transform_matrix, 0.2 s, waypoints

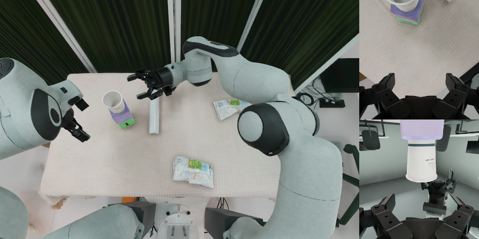R 501 240 226, -55 82 17, -83 -56 0, 85. L 310 390 248, 0 0 -100, -64 -77 1, 85. Camera 123 34 872, 38 2 -93, 8 -100 1
right matrix: -0.099 -0.828 -0.552 0.501 0.140 -0.561 0.816 0.240 -0.985 0.004 0.171 0.226; gripper: 0.085
left matrix: 0.767 -0.642 -0.004 0.310 -0.642 -0.767 -0.004 0.390 -0.001 0.006 -1.000 0.248; gripper: 0.085

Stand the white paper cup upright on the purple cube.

done
